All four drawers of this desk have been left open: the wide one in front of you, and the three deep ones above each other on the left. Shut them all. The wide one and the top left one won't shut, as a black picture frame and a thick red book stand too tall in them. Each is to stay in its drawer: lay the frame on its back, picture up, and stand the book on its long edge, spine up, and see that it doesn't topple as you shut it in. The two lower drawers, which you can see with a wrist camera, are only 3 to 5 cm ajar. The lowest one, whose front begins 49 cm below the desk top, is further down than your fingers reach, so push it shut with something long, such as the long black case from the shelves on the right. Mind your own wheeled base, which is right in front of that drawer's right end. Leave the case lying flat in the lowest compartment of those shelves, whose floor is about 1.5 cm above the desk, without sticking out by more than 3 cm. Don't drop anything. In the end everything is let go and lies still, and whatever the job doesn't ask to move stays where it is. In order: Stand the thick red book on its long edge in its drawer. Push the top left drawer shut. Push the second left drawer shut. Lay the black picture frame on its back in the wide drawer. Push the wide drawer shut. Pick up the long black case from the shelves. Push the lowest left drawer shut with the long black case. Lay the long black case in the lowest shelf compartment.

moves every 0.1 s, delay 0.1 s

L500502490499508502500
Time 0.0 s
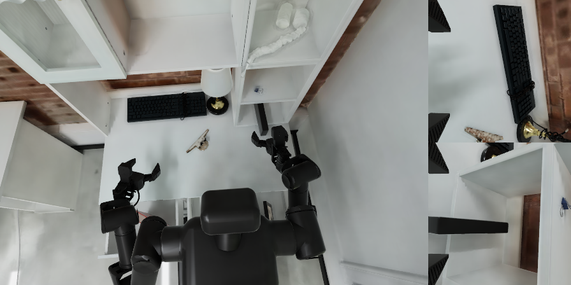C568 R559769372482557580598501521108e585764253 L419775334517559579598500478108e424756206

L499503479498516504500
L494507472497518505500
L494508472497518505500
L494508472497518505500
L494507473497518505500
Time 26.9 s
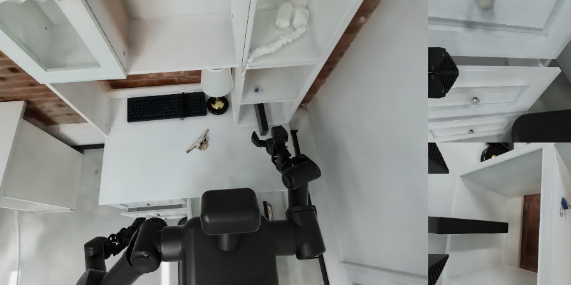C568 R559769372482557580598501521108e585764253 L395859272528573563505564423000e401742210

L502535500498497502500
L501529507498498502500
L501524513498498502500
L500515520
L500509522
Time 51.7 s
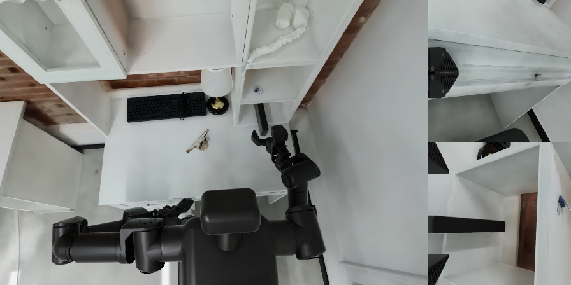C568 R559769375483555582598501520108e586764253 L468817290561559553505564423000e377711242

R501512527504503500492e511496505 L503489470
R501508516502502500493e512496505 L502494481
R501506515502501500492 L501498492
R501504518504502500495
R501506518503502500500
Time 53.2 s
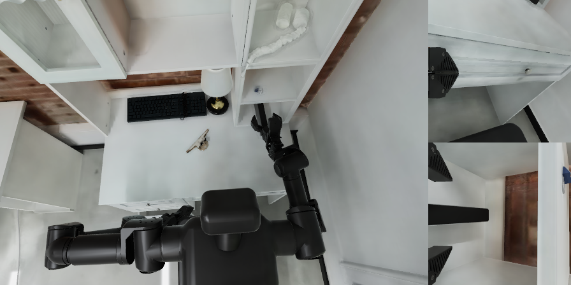C568 R561775395489544589599500512092e591762259 L468814282561559553505564423000e376707239

Re504498501
Re505498501
hold
hold
hold
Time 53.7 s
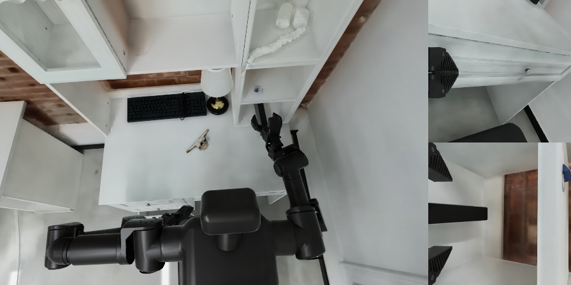C568 R561775396490543590599500511092e592761259 L468814282561559553505564423000e376707239

R498507510500500500485
R497513517500500500485
R498511513500500500487
R498509511500500500479
R498509512500500500484
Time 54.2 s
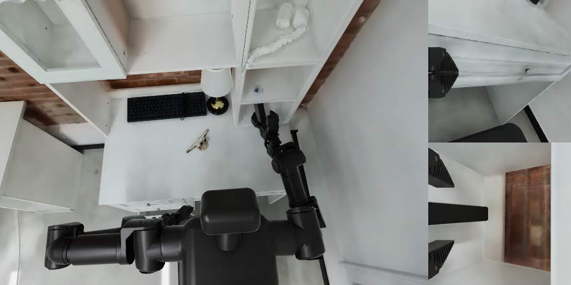C568 R561779401490543590599500511076e591761263 L468814282561559553505564423000e376707239

R498510512500500500488
R498507510500500500495e503497509
R499504505e505497506
R500501502500499500460
R500500501500499500460
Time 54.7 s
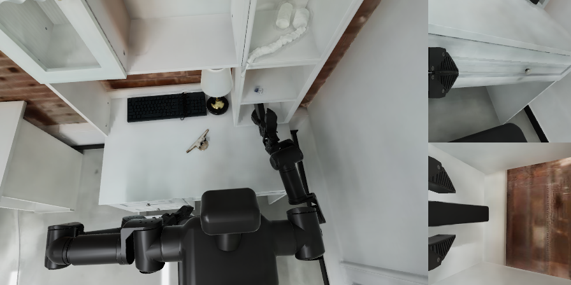C568 R560782405490543590599500511059e591760266 L468814282561559553505564423000e376707239

R500500500500500500464
R499500500500500500483
R500500500500500500487
R500500500500500500487
R500500500500500500487
R500492500
R500484500
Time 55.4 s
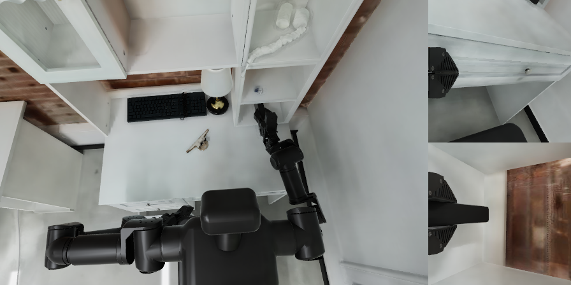C568 R560782405490544589599500512033e592760266 L468814282561559553505564423000e376707239

R499485501
R500488503
R501494502
R501495501
R501495501
R501495501
R500495501
R500495501
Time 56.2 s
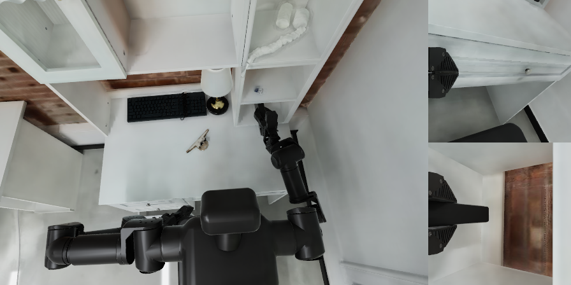C568 R560780405489544589599500512033e592760267 L468814282561559553505564423000e376706239

R500497501
R500498501
R500498501
R500497501
R500497501
R500498501
R500498501
R500497501
R500497501
R500498501
R500498501
R500497501
R500497501
R500498501
R500498501
R500497501
R500497501
R502496487 L501485499500500500514
R504495473 L501471497500500500512
R505496465 L503464497500500499522
R505497464 L504464499499500499516
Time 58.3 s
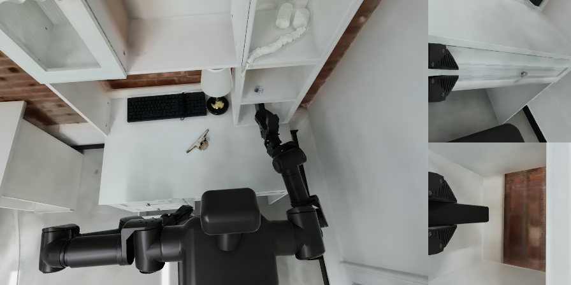C568 R561778398489543589599500512033e594760261 L468807281561559553505564423011e375701237

R505496464 L505467502496501497523
R505497464 L506469504494502494517
R505497464 L505474508492503492524
R505497464 L504477509489503491517
R503496465501499500490 L503480512487504490525
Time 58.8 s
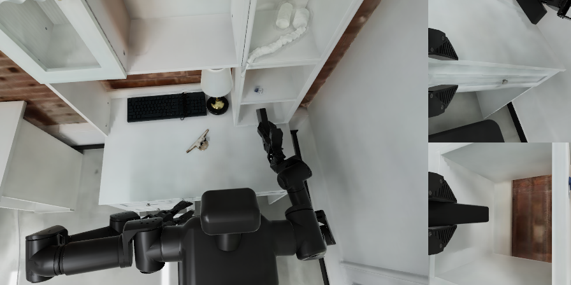C568 R563776381489544589599500512033e598759245 L471792280568559543509552415041e375689234

R502496465501498501490 L503482513486504490518
R499497465501496501490 L504483515487504490525
R497497466501495501490 L505482514487504489518
R494497467501493501490 L504482513486504489525
R493497468501492501490 L504483513486503489518
